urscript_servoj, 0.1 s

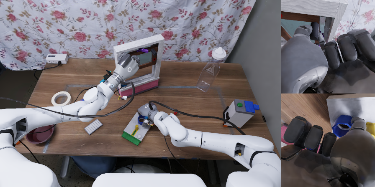R joints -8 -47 -87 -121 -42 -42 30, 482 -9 37, 2 1 -100, -97 -23 -2, 45, tips -43 -141 234, -40 -198 236, -13 -144 135, 8 -147 132, 29 -154 129. L joints -21 57 109 -114 87 43 -3, 661 64 338, 95 16 -25, 30 -65 70, 16, tips -56 152 223, -58 178 224, -25 147 126, -5 153 128, 13 161 121. Camera -9 17 968, 59 -1 -81, 1 -100 2
servoj([-0.1440, -0.8267, -1.5191, -2.1086, -0.7250, -0.7415, 0.5170]) # right
rq_move(134) # right
set_thumb([-0.043, -0.141, 0.234]) # right
set_index([-0.040, -0.198, 0.236]) # right
set_middle([-0.013, -0.144, 0.135]) # right
set_ring([0.008, -0.147, 0.132]) # right
set_little([0.029, -0.154, 0.129]) # right
servoj([-0.3745, 0.9921, 1.9089, -1.9961, 1.5231, 0.7555, -0.0598]) # left
rq_move(212) # left
set_thumb([-0.056, 0.152, 0.223]) # left
set_index([-0.058, 0.178, 0.224]) # left
set_middle([-0.025, 0.147, 0.126]) # left
set_ring([-0.005, 0.153, 0.128]) # left
set_little([0.013, 0.161, 0.121]) # left

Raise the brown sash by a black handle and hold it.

rq_move(255) # right
set_thumb([-0.043, -0.140, 0.234]) # right
set_middle([-0.013, -0.144, 0.134]) # right
servoj([-0.3737, 0.9911, 1.9040, -1.9944, 1.5292, 0.7644, -0.0583]) # left
rq_move(255) # left
set_index([-0.057, 0.178, 0.224]) # left
